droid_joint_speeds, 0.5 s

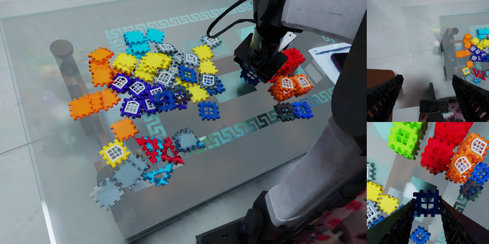R joints -19 105 70 -42 14 40, 343 -393 63, 13 -31 -94, -88 -47 3, 47. L joints 11 76 98 -83 5 11, 274 272 318, 49 1 -87, -1 -100 -2, 94. Camera 44 -6 543, 39 -30 -87, -34 -93 16

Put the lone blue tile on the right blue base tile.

[-0.89, -0.34, -0.34, 0.01, -0.64, -1.85, 0.61, 0.00, 0.00, 0.00, 0.00, 0.00, 0.00, 0.00]
